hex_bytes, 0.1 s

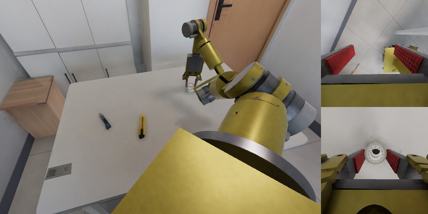R 189 594 777, 0 100 1, 100 0 -8, 47. L -585 577 -164, 1 100 2, 60 -2 80, 83. Base. Head -54 46. Camera 644, 0 71 70, 100 0 0

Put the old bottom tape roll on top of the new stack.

80180F8117FA7FF809834800800800800800800000800800800800800
